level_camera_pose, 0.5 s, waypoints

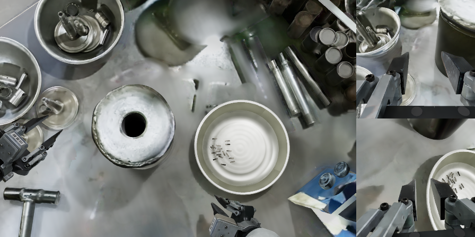R 83 1054 -23, -41 79 46, 32 -35 88, 20. L -255 941 129, 55 57 61, 71 7 -70, 40. Camera 1160, 0 99 15, 100 0 0
R521763244459579546532465588020 L436735282555557561571507430040

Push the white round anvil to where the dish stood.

R491759250446564555557480580000 L446747266576562520517510402003
